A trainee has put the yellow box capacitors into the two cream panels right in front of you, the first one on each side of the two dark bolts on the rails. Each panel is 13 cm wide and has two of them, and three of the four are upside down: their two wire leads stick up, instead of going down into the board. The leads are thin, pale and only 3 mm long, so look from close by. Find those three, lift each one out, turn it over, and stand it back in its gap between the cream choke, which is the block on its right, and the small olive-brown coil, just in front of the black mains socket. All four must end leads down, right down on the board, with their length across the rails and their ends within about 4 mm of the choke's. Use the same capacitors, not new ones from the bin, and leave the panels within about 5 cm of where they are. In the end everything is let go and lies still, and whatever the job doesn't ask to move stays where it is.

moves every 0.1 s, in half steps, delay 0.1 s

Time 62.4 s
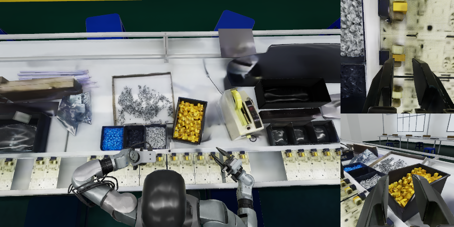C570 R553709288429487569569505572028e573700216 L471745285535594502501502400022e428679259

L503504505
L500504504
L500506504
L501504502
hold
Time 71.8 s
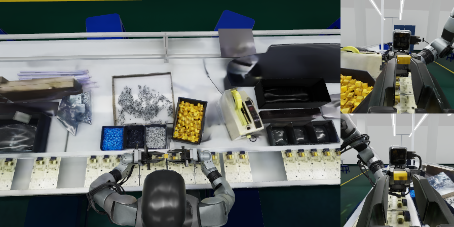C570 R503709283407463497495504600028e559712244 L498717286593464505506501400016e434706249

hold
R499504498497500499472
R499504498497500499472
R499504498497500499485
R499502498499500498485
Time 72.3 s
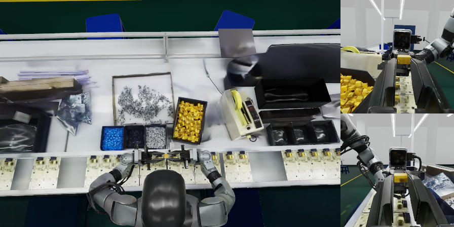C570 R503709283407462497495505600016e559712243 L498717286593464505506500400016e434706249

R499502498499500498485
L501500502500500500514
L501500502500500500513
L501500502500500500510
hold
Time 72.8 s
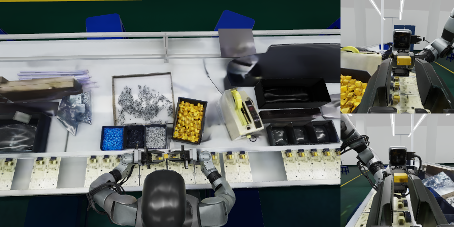C570 R503709283407463498495506600017e560712243 L498717286593464505506501400028e434706249

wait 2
R502502499501500495490 L496500500499494503500
R502504499501500486490 L488500500498488504500
R497510499502500471490 L476500495499480505500
R495516499501500462490 L467500496498474508500
R486520496501500458490 L454496497498468508500
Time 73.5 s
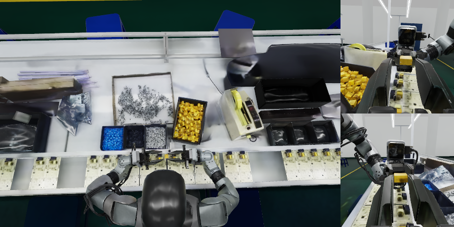C570 R503711283403477498497506600017e564709244 L493718287593468517517498402028e431703246

R482520497501500458490 L448494498498464508500
R476520495501500455490 L443494499498466508500
R475522496501500455490 L442494500498470508500
R470526497501500455490 L442494500500472507500
R470528497501500455490 L440494501499472505500
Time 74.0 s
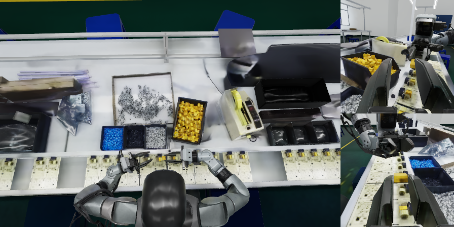C570 R496716282401511497498506600017e570702247 L479718286588477541542498409028e424696238

R469532495500500453490 L439496503499474505500
R467532496502502452490 L436496505499474505500
R467536496502502452490 L436498505497476506500
R468536498501502451490 L435500504497476506500e493478472
R471538498499504452490 L435500504497478506500e494482474
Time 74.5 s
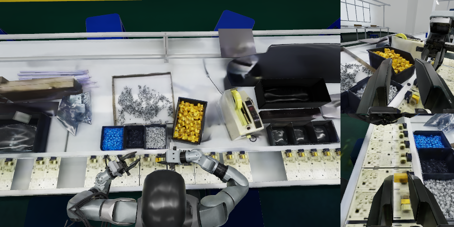C570 R486722280411545497498504600016e566699257 L464718286580482558558498419028e422690234

R474540499499504452490 L434498506500478507500
R476540498499504452490 L433496509501480509500
R478538502499504452490 L434500506500480507500
R491528505498506466490 L455502503499486505500
R494528510497506464490 L463502501498490504500
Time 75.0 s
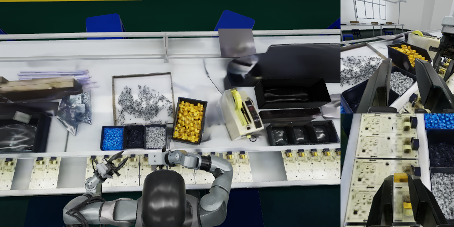C570 R478729279430571497499503600016e552698269 L450717287571484569570500428028e421687230

R491526512501506462490 L465504500497492506500
R489518509501504469490e437494519 L472504500496492505500e500496481
R498522513501506469490 L480504498498494504500e500500481
R497518518503506470490 L488504500
R491514517503504470490 L489500502
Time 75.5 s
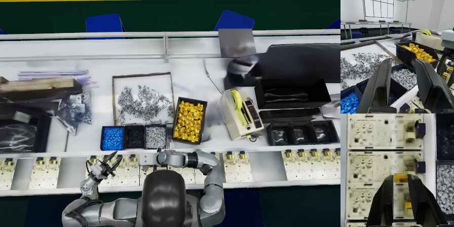C570 R474734279448585498500503600016e539696273 L445717287567485573573501432028e421686228

R499516517503504473490 L492506498
R500514519502506476490 L495506499
R498510515502504480490 L496508498
R499508514502504487490 L498508497
R500508516501504495490e493480509 L498508497e501502486
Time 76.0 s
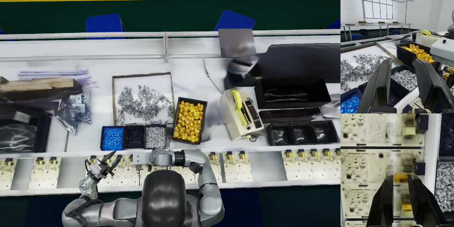C570 R473739281463593499501502600016e530693275 L445717288568485572573501432028e421687228

R498506515e499482510 L498508497e502502485
R494500506 L501504497
R495498503
R494494506
R494494506
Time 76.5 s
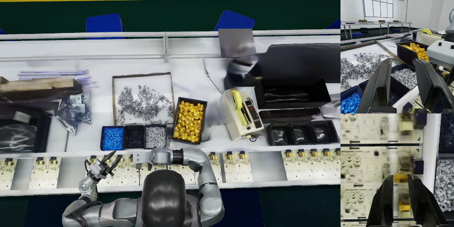C570 R473740282464593499502502600016e530691275 L444717287568487572573501432028e421687226

R494494506
R498494504
R497494502
R498496501
hold
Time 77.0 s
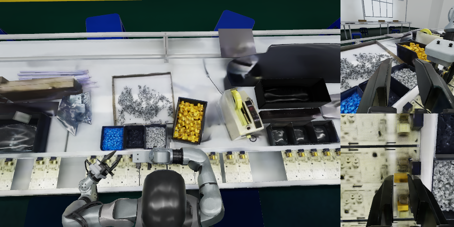C570 R473739283463593499503502600016e529691276 L444717287568487572573501432028e421687226

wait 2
R497500499502498499490
R495502499503496501490
R496504498
R496506498
R495504499
R495506499
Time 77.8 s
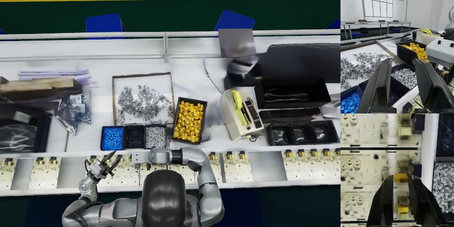C570 R471739282463593499501501600016e529690276 L444717287568487572573501432028e421687226

R498506501
R500506500e498490504
R501506502e500490504
R501506495
R502504496
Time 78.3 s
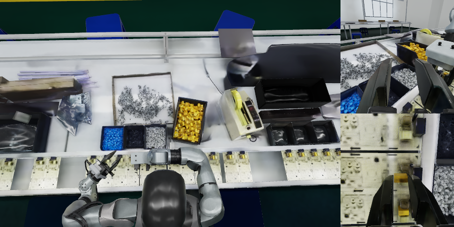C570 R471740281463593500501500600016e528689276 L444717287568487572573501432028e421687226

hold
hold
hold
hold
hold
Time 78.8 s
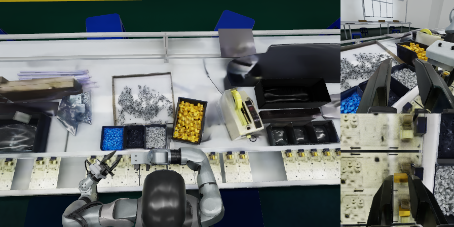C570 R471740281463593500501500600016e528690276 L444717287568487572573501432028e421687226

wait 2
R501504502
R501506502
R500506504
R500506507
R501508509
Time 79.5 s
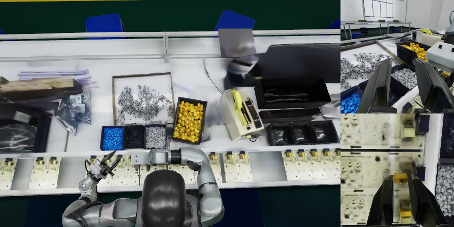C570 R471741281463593499501501600016e528690276 L444717287568487572573501432028e421687226

R501508509
R501508509
R501508509e497492502
R502508511e497492502
R500508507
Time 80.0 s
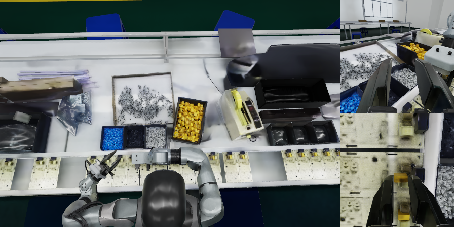C570 R471743282463593499501501600016e528690276 L444717287568487572573501432028e421687226

R500506507
R498506508
R498504508
R497504511
R497504511
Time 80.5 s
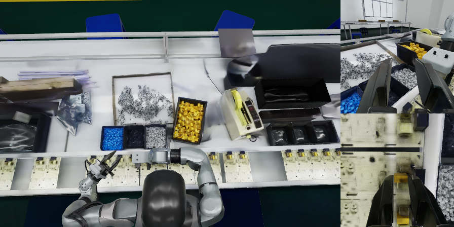C570 R471744283463593499501502600016e528689276 L444717287568487572573501432028e421687226

R499504510
R498502508
R499504505
R499504505
R500500500500500500490
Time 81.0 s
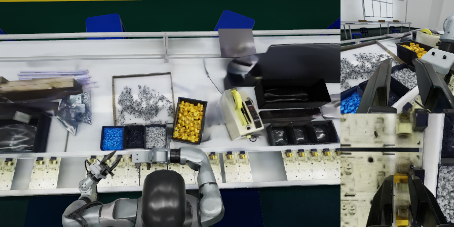C570 R471745283463593499501502600016e528689276 L444717287568487572573501432028e421687226

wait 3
R500498500
R500496500503500498490
R500496500
R499496505
R499496505
R498498508
R496496509
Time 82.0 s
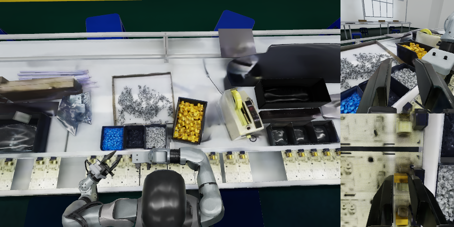C570 R471745283464593499501501600016e528689276 L444717287568487572573501432028e421687226

R497496511
R499496510
R499498510
R499500510
R499502510
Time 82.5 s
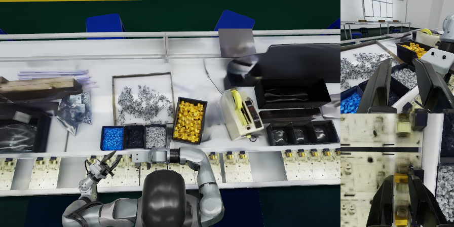C570 R471745283464593499501502600016e528689276 L444717287568487572573501432028e421687226

R498502508
R499502505
R499502505
R498502504
R498502504
R500502504
R500502504
R499502503
R500502504
hold
R499502503500502500514
R499502503500502500506
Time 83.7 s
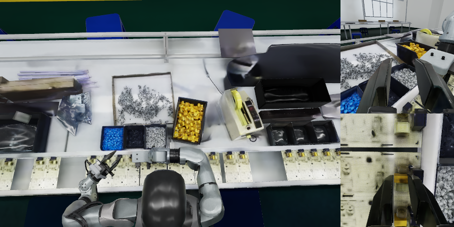C570 R471745283463593499501502600018e528689276 L444717287568487572573501432028e421687226

R500502504
R501500509
R501500506
R501500506
R501500506
R500496504
R501492502
R501486502
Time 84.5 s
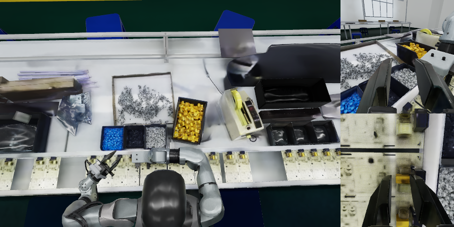C570 R471745283464593499501502600021e528689276 L444717287568487572573501432028e421687226

R500480500
R515472498
R531464498
R554468493
R566474486
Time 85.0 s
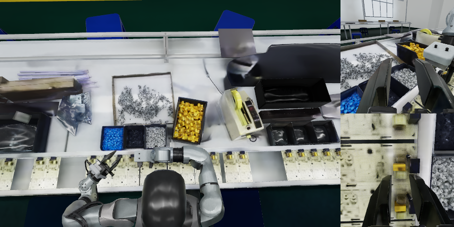C570 R477741284464593501503500600021e534688277 L444717287568487572573501432028e421687226

R556482485
R555484486
R563490488
R558492491
R548496488500494504500
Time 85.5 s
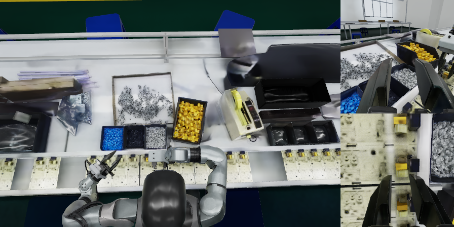C570 R493739284465593501504500600021e549686276 L444717287568487572573501432028e421687226

R546500491
R547502498
R535500496
R520500498
R514502501
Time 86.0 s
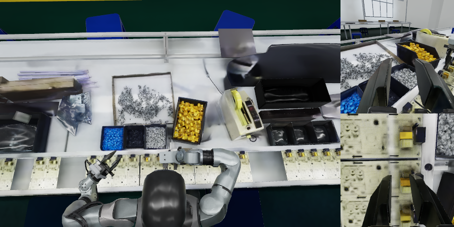C570 R502739282463593501502500600021e559684273 L444717287568487572573501432028e421687226

R515506502
R519506505
R515506502
R514504504
R508502502
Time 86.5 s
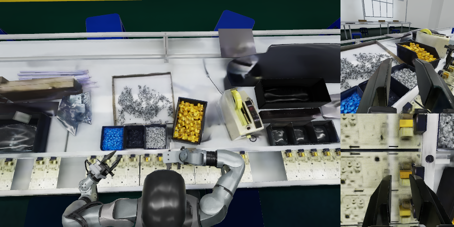C570 R506741283463593500502500600021e562683271 L444717287568487572573501432028e421687226

R506504506
R506508506
R508508509
R507504508
R505502504
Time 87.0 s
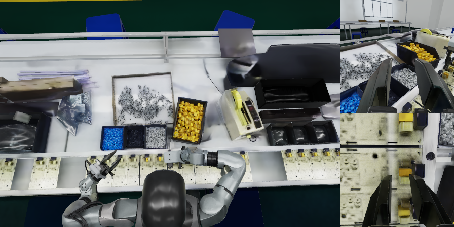C570 R507742284463593500501500600021e563683271 L444717287568487572573501432028e421687226

R504500502
R504500502
R502498503
R502498503
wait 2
R501496502
R501492502
R497488499
R494484494
R490490492
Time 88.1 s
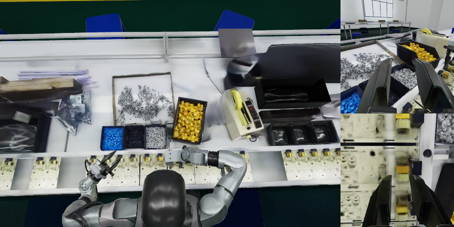C570 R507741284463593501502500600021e563683271 L444717287568487572573501432028e421687226

R488494491
R489502497
R494506501
R496508505
R499508505
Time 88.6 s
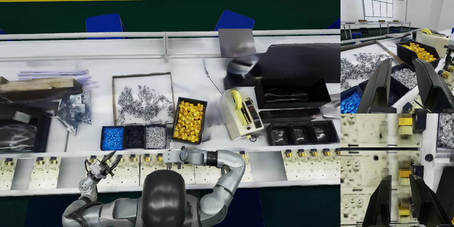C570 R506741284463593501502500600021e562683271 L444717287568487572573501432028e421687226

R498506501
hold
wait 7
R498502501
R498504501497500499500
R499506503
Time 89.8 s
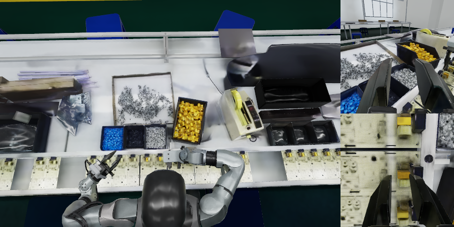C570 R505742284463593500501501600021e561683271 L444717287568487572573501432028e421687226

R499506503
R498506504
R499506503
R499504503
hold
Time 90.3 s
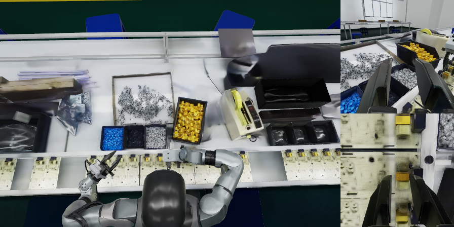C570 R505744284463593499502501600021e561684272 L444717287568487572573501432028e421687226

hold
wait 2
R502500499
R503502501
hold
R501504502
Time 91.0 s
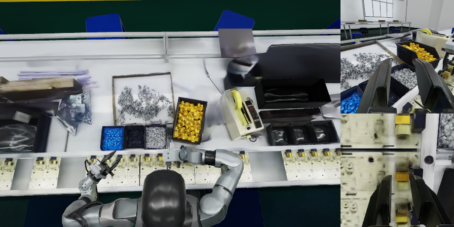C570 R505744284463593499501501600021e561684272 L444717287568487572573501432028e421687226

R501506502
R502506499
R502506499
R502506499
R502504499
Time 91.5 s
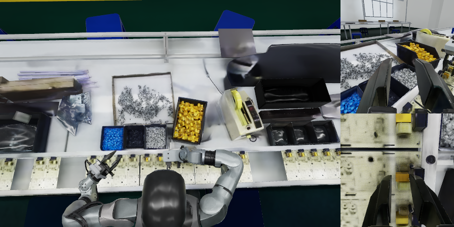C570 R505745284463593499501502600021e561685271 L444717287568487572573501432028e421687226

hold
hold
hold
R500502500502500499479
R500502500502500499479
R501502497499500498485
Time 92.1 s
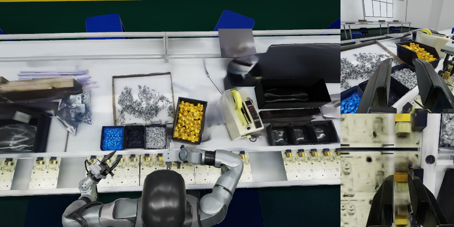C570 R505745285463593500501501600016e561685271 L444717287568487572573501432028e421687226

R501502497499500498485
R501502497500500500485
R501498497
R499494498
R498486497
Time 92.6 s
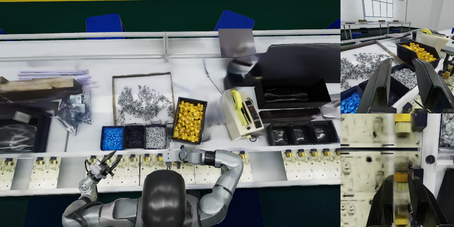C570 R505745284463593500501500600016e561684271 L444717287568487572573501432028e421687226

R498478497
R496470498 L504500500
R497466502 L511500498
R497470502499500510490 L523500496502506499500
R496476500498500520490 L532500495502512499500
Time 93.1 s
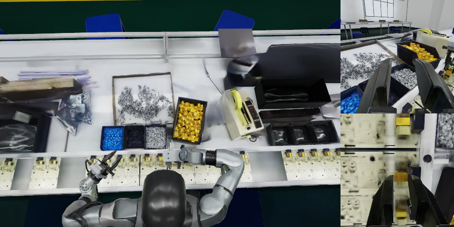C570 R506740285463593500502500600016e563683270 L446718287568487572573501432028e421687226

R492474498499498533490 L544500495502514496500
R488470500501496541490 L550500494501516495500
R483464503501496546490 L555502491500518496500
R480462502502496547490 L556502492500520496500
R480462505502496547490 L556502492500520496500
